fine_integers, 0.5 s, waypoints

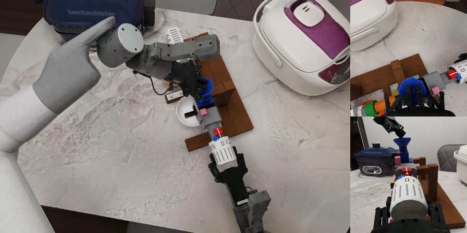R 333 -82 178, 89 46 3, 46 -88 -4, 58. L 484 7 291, 13 -70 -71, -98 -18 0, 9. Camera 178 29 949, 30 5 -95, 16 -99 0
33311,-8165,17834,-19174,-4287,-19486,5798,48396,713,29059,19399,-16091,8056,948

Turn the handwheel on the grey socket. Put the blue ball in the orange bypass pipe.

33479,-8375,17912,-19187,-4189,-19511,7036,48516,722,29067,19405,-16124,8080,2126
